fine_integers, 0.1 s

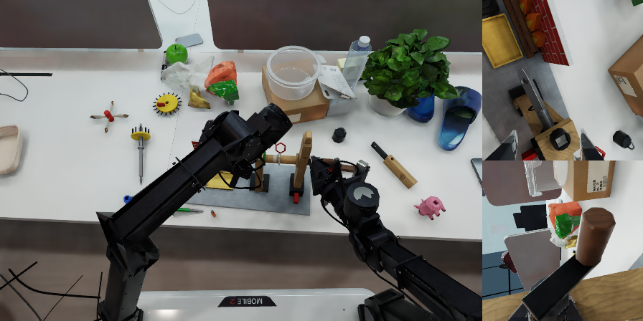R 343 -170 172, 90 37 -22, -25 2 -97, 22. L 353 -4 225, 48 4 -88, 81 -41 42, 44. Camera -20 -14 863, 48 3 -88, -2 -100 -4
34267,-16997,17237,-14823,11251,-7584,2195,35263,-381,22452,23742,15527,6361,4355

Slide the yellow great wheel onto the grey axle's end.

34281,-16975,17238,-14820,11251,-7586,56,36716,2131,22663,24675,13665,6532,5264
